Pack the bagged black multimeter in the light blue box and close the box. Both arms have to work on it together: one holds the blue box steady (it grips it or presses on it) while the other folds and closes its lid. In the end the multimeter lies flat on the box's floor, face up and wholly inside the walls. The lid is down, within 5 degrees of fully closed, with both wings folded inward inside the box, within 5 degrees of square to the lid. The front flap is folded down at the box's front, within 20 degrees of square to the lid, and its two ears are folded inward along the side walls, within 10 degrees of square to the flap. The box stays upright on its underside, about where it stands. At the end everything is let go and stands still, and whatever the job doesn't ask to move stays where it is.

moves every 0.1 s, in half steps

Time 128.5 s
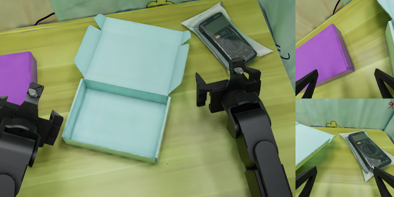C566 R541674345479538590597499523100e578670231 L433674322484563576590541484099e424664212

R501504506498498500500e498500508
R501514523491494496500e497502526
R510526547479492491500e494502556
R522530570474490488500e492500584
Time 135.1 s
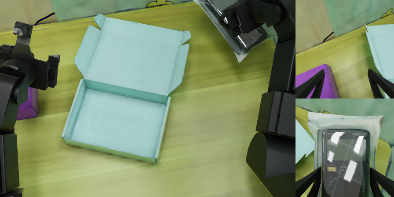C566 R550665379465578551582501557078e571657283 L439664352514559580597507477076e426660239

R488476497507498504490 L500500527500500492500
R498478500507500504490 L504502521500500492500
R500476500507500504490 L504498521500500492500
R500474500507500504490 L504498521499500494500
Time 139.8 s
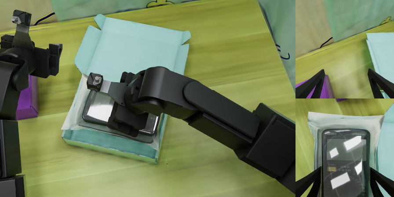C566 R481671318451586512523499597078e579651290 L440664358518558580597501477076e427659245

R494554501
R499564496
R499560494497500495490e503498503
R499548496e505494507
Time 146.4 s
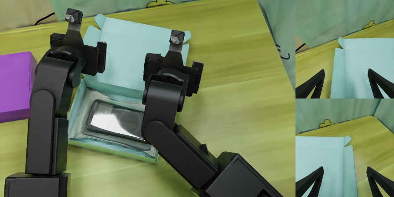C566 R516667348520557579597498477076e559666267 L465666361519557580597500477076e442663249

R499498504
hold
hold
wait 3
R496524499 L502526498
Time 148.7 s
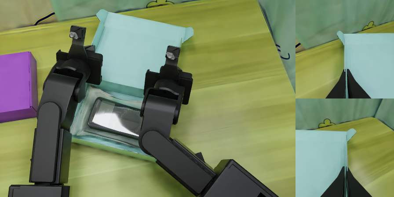C566 R516675349522546586597498476002e560667265 L466673361521545587597500477002e441664244

R491492492511498498498e505498505 L493502486509498498499
R491498494e507496514 L493504486
R490496498500496502522 L492504490498498500523
R492496498500498502522 L492504490498498500523
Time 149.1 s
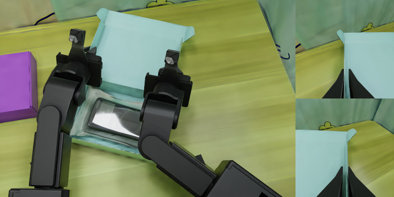C566 R515675348522544587597497477015e561667266 L467674360521545587597500476015e441665243

R492496498500500502516 L491502492500498500516
R494496501 L492492498
R494494501 L492490500
R494496499 L492490500
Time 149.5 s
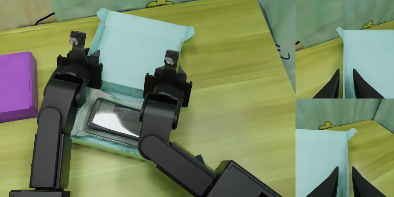C566 R515675348522544587597497477023e561667266 L466675359521545587597500477023e441665241

R494496499 L492490500
R491488486 L487478473502500498500
R490480471 L485466448498504498500
R486472468 L484456439
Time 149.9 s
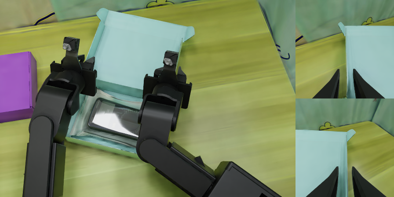C566 R515672345523543587597496476023e561667265 L463673352521548585597499476023e439666237

R489472457 L480464449495512495495
R490468451499496504500e505506478 L484476452486522489495
R511478468501490506492e539502492 L464490460483520492492
R541488492503486503492 L465496462482520490495
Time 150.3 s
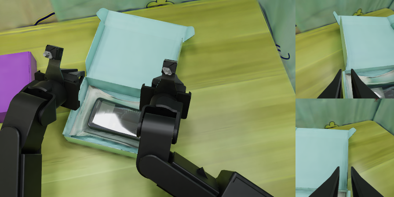C566 R514668338517545588598499481017e564668263 L460672341538556573592486463015e430665231

R573502505500488498489 L473500466481522492494
R572504507500490498494 L472504469481520492500
R540496502502494500500 L476502489489510496500
R533496501502494500493 L477498495493508496500
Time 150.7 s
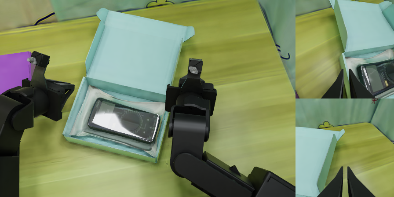C566 R524669340512545589599497488004e579665264 L456674334550562561585476454009e423662229

R533502501500492502493 L488496489489514494500
R546502504502494498500 L477500491488512497500
R536500504 L482498496493508496500
R516498499 L496502507
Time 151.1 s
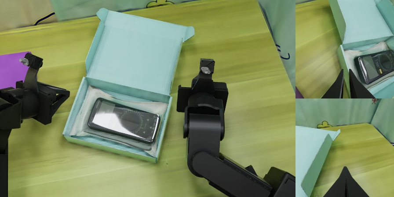C566 R530670341509544589600497492000e586664263 L453675331556564552581470450009e419659230

R507496497 L505506513
R507500497 L509506516
R506500499 L511506517
R506500499 L513504515
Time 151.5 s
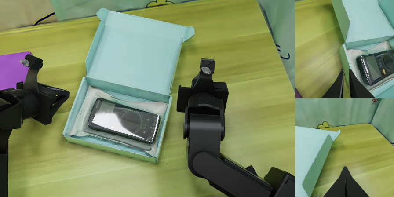C566 R530670340508544590600497492000e586664263 L453677331556564552581469451009e419659230

R506500499 L515502515
R506500499 L515502517
R504500499 L513498517
L512494513
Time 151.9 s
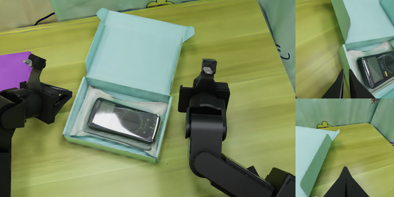C566 R531670340508544589600498492000e587664263 L454678332556564552581469451009e419660231

L510492510
L510492510
L510492510
L510492510
L508494510
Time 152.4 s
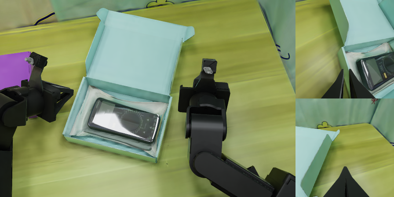C566 R531669340508544589600498492000e587664263 L455678333557564552581469450009e420660232

L503498505
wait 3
R500502502e502500500
R499502506498498500500e502500500
R497504512497494497500e502500500
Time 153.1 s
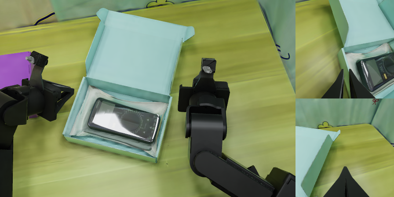C566 R530669341507544589600497494000e587664262 L455677334557564552581469450009e420659232

R500504520497494495500e502498502
R500508527497492493500e501498504
R497510532496490491500e499498504
R502514537496490489500e499498504
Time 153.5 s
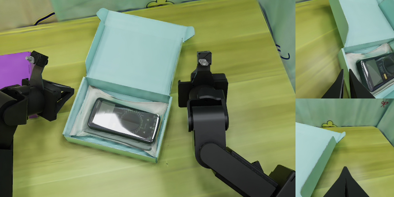C566 R529670345501546589600492503000e587664262 L455677334557564552581469450009e420659232

R501518541496488489500e499498506
R499520545494486491500e496498507
R500518547494486491500e496498511
R502516549493484492500e494498511
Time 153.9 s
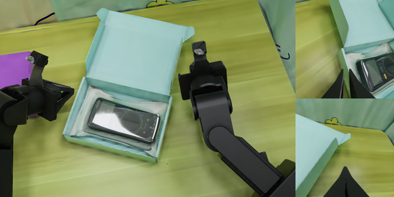C566 R528673352493550587597485517000e588663262 L455677334557564552581469450009e420659232

R498520547491482494500e494500509
R503520544491484494500e492500509
R499520541491480496500e492500509
R498518538492480500500e490500508
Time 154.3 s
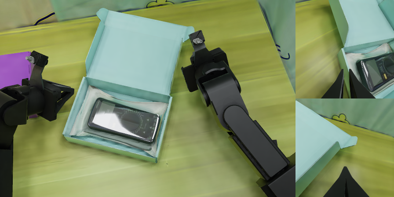C566 R528677359481555581592481535000e589663263 L455677334557564552581469450009e420659232

R499518535491480502500e488502508
R496518528491478504500e486502507
R495516523491478506500e486502507
R494512519492478509500e484502507
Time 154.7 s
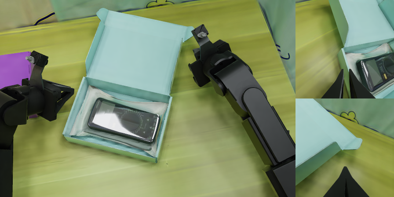C566 R529680362465559573583483553000e589663263 L455677334557564552581469450009e420659232

R495508515494478511500e484502509
R494506511493478513500e484502507
R494504507493480513500e484502509
R493498505495480513500e482504508
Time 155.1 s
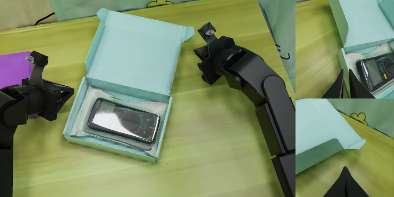C566 R529681362449559563572489568000e588663263 L455677334557564552581469450009e420659232

R492496500497480516500e482504506
R492494498497482516500e482504506
R493492496499482516500e484502507
R491488496499484516500e484502507
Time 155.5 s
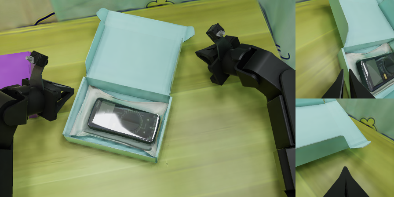C566 R530679359436555553561495579000e588663263 L455677334557564552581469450009e420659232

R493490494499486514500e482502506
R491490496499488514500e482504506
R489490496499490514500e484502507
R488490497499490512500e484502507
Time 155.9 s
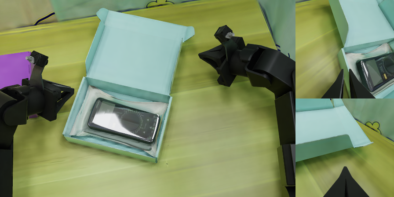C566 R531677357428551547553497585000e587663263 L455677334557564552581469450009e420659232

R488492499500494510500e484502507
R487494505498498510500e486502507
R481498502498498508500e487502505
R483498504
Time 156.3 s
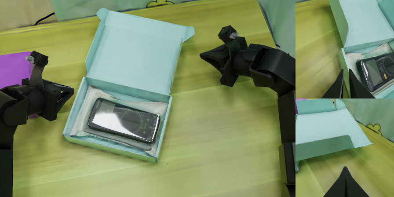C566 R532676356426549546552498586000e587663263 L455677334557564552581469450009e420659232

R483498504
R483500504
R483500504
R487500503
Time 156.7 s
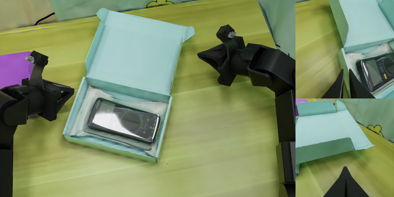C566 R530676357425548546552499586000e586663264 L455677334557564552581469450009e420659232

R493500503
hold
hold
hold
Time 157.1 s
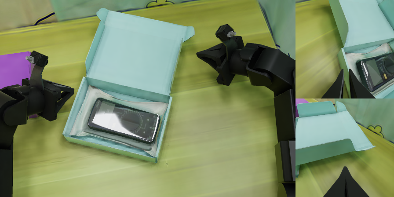C566 R530676357424547545552500586000e585664264 L455677334557564552581469450009e420659233

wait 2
R492528507500502500500 L501498504500502500500
R485556515 L503494507500506500500
R486548507496502499500 L503494507
R480542506494502499500 L503502507
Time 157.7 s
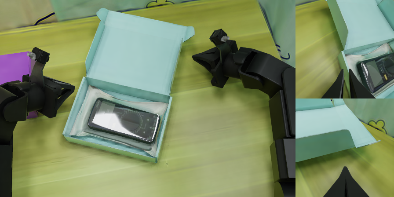C566 R528684360426547548554499584000e583664266 L455677335557564551580471448009e419659234

R472540517 L507510504
R462532516 L509512504
R458518514 L511508506
R462504514 L505506505
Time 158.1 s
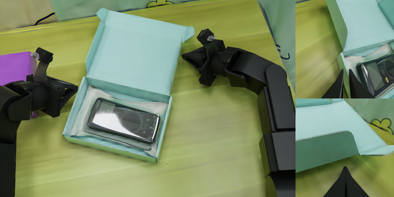C566 R521688363426547548554500584000e580663269 L457678336558564551580469448009e420659235

R467504511 L504506501
R474504509 L500506500
R485506503 L501512496
R494504501 L501516494
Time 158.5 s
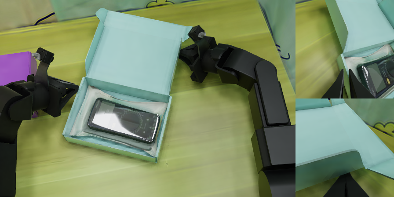C566 R517688365425547547554500584000e577663272 L457679336558563551580470447009e420659235

L500520490
L501522488
L501524486
L499528484
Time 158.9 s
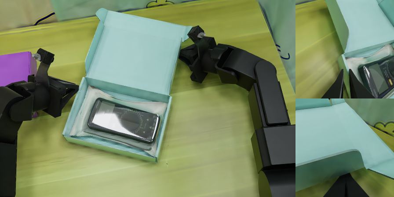C566 R517688365426547547554500584000e577663272 L457680337558563552580471447009e420659235

L500528482
L499524484
L499520485
L499520485
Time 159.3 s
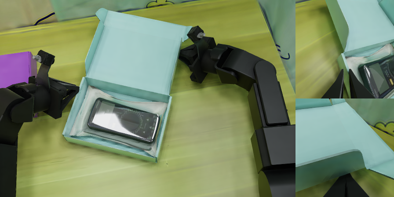C566 R517689365426547547554500584000e577663272 L457681336558562552579471447009e420659235

L499520485
L499518485
L499518485
L501516488
L501516488
R502474500503502505500 L501516488
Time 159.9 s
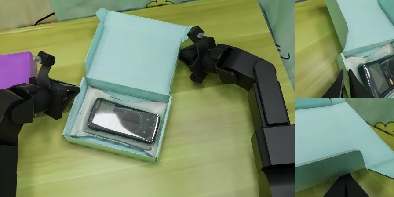C566 R517689365426548547554500584000e577663272 L457681336558562552579470447009e421659235

R502450500506502509500 L501516488
R497422495514500519500 L501516488
R497410493519500525500 L501516488
R500432490514502519500 L500516490
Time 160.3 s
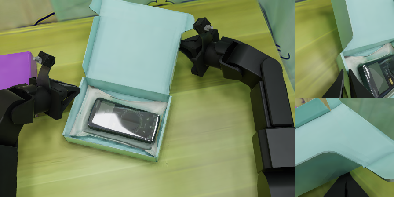C566 R516676365421536550554500584000e576663270 L457681336558562552579470447009e421659235

R500438480511502517500 L500514490
R496430469510500519500 L500514490
R495426466513500517500 L500514490
R495430458512500513500 L500514490
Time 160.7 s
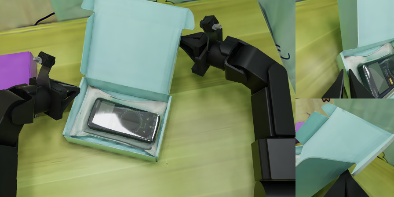C566 R515665361418524552554501584000e574666265 L457681336558562552579470447009e421659235

R492432449508500510500 L500514490
R491432447509500508500 L500514490
R488440440507502506500 L500514490
R488446434507502506500 L500512490
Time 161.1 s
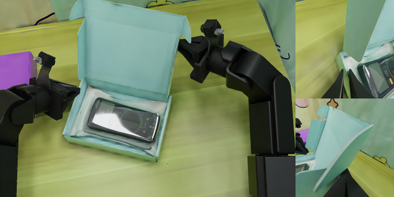C566 R512655351418521553554500584000e571669257 L457681336558562552579470447009e421659234

R484450429507500506500 L500512490
R485462427 L500512492
R486466423503498503500 L500512492
R484472421502498500500e503508439 L500512492
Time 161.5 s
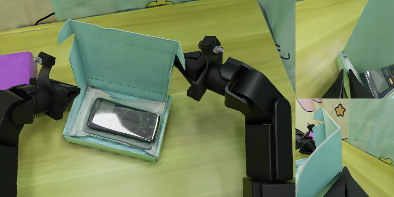C566 R509650339418520554555501584000e568671247 L458681336559562552579470447009e421659234

R482484421501500496500e507506438 L500512492
R479494416499498494500 L500512492
R481500418497500493500 L500512492
R479508424496502491500 L500512492
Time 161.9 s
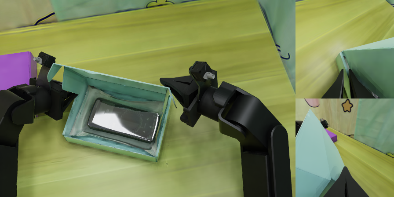C566 R505651325420526553555500583000e567672235 L458681336559562552579470447009e421659234

R481516424495504487500e506498432 L500512492
R483518427492506488500e514494435 L500512492
R481528426491502484500 L500512492
R485538435488506481500 L500512492
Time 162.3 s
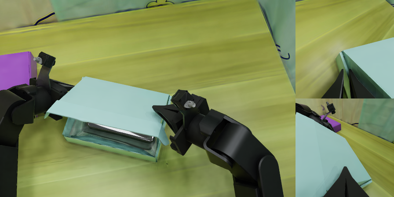C566 R502658313427540555560499580000e567671223 L458681336559562552579470447009e421659234

R483528447490506490500 L500512492
R482532451490508492500e512490455 L496490501
R489546457489512485500e523490460 L494468511
R489534457492500488500 L491464514
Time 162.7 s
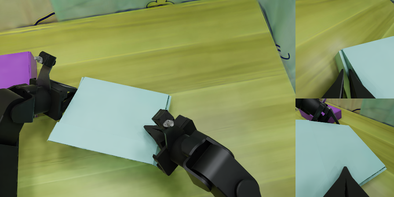C566 R498666305434550556565500576000e564670214 L457681335558565549579468448009e421659235

R499538467491508492500 L481458521506498501500
R499548475492516490500e509490465 L473452521508498500500
R489550465489514496500e513490466 L469452522508500500500
R488550469493508494500 L468452526508498500500
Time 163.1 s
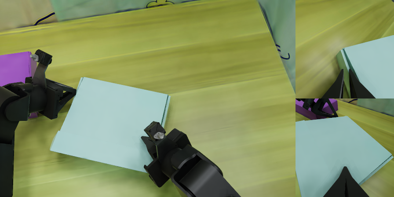C566 R497673302443554562573498568000e565668209 L455680335558566548579468448009e419658234

R502544482495510495500 L468456497514504503500
R502538482492508498500e522496492 L469466463520510504500
R495528485494506501500e526500503 L463474443521510507500
R497522485 L479480457514508503500
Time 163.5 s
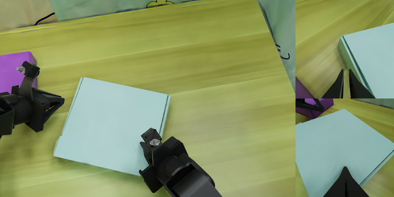C566 R496678301447556564577500563000e566668208 L449679326558565548577475441009e413657227

R508520491 L486472462516510503500
R508510493 L483462455522512505500
R508510493e539502520 L470470438521512507500
R509510494e544502524 L478478459514508503500
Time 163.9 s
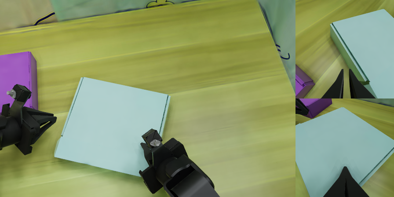C566 R496679300448556564578500563000e568668208 L445679315561563549572482433009e409655217

R520500484499496496500 L481476463515508505491
R534484483498506500500 L483468455522512505491
R545474479498508500500 L473480435519514508500
R536478483500506500500e544492493 L478484460513508507500
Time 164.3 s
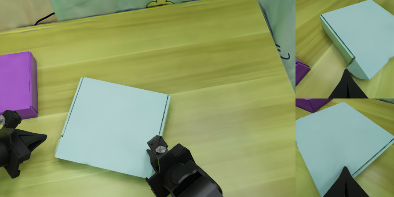C566 R501678297450559564578499562000e573667206 L442679304563560548567489426000e406652207

R544482485503508503500e555486489 L488488481515506507500
R549492472502506502500 L495492487519510506500
R552494466498508502500 L496498481514510501500
R546492475500506502500 L497504485512508503500
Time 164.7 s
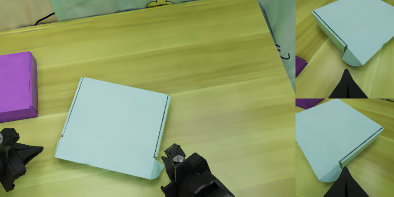C566 R508678292452558565580499560000e580663202 L441681299564560548561498421000e406652203

R533486491502506502500 L496496499510502500500
R521498488 L498488508505498497500
R510506484 L498488510
R510512482500504502500 L498486510
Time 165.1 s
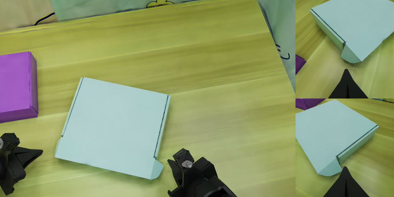C566 R511677291452557567581500558000e583661199 L440682298564560549561500421000e407652202

R510514484 L498484510
R509516486498504498500 L498486510
R509518486497504497500 L498486510
R506518483 L498488508
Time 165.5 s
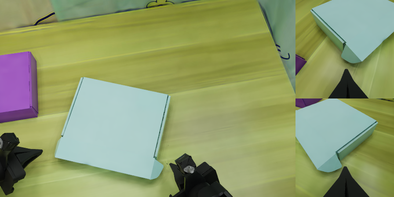C566 R512679289454556568582499557000e583660196 L440682298564559549561500421000e407652202

R505514485498504500500 L501490506
R504512489 L501492506
R504506491 L501492506
R503502495 L501492504
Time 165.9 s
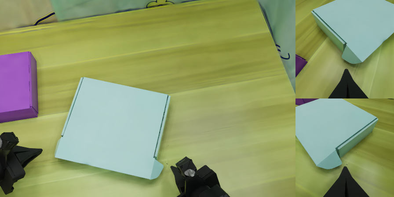C566 R513681288454557568583499556000e584659195 L440681298564559549561500421000e407652202

R503502495 L499494504
R503502495
R503502495
R499502494
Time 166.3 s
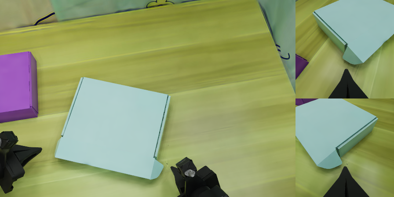C566 R513681288455557569583500555000e584659195 L440681299564559550561500421000e407652202

R501502496
hold
hold
hold
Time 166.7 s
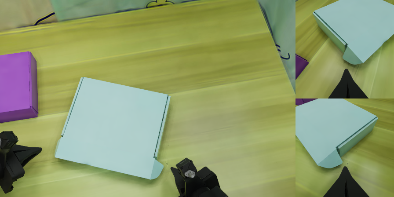C566 R513681287455557569583500555000e584659195 L440681299564559550561500421000e407652202

hold
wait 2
R496518501 L505518503
R491538502500498500500 L510534508500496500500
R494536501 L507530508
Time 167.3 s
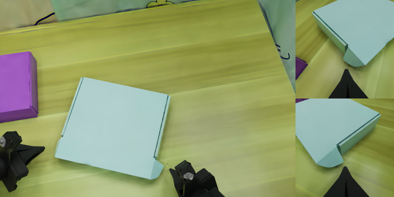C566 R512685287454557568583500556000e584659195 L442683300564558551561501421000e409654203

R487524505 L512526503
R478512510 L512528501
R479508512 L508524500
R477500513 L515516497
